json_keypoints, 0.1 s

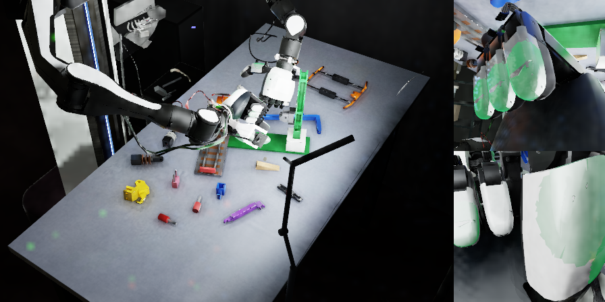R 507 42 104, 45 26 -86, 48 -88 -2, 31, tips 34 100 73, 35 45 78, 22 75 8, 38 73 -4, 53 71 -16. L 357 192 71, -84 -35 -41, 53 -66 -53, 95, tips 20 -133 80, 21 -12 85, 19 -74 16, 36 -73 4, 52 -73 -7. Camera 999 -866 1044, -40 59 -70, 83 56 0
{"right": {"points": [452.9, 10.4, 206.2, 494.5, 64.0, 104.1, 518.7, 19.6, 103.1], "thumb": [34.1, 99.8, 72.6], "index": [34.8, 44.9, 77.8], "middle": [21.8, 75.0, 8.3], "ring": [38.1, 72.6, -4.4], "little": [53.3, 70.8, -16.1]}, "left": {"points": [458.3, 234.2, 119.9, 387.8, 154.1, 40.4, 326.6, 229.8, 101.7], "thumb": [20.0, -132.8, 80.2], "index": [21.1, -12.2, 84.8], "middle": [19.1, -73.8, 16.0], "ring": [35.5, -73.3, 4.2], "little": [51.8, -73.2, -7.4]}}

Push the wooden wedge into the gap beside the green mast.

{"right": {"points": [458.5, -4.4, 185.3, 493.6, 47.4, 79.1, 520.1, -2.5, 78.6], "index": [34.8, 45.5, 77.6]}, "left": {"points": [458.2, 234.0, 120.0, 387.8, 154.0, 40.3, 326.5, 229.7, 101.5]}}
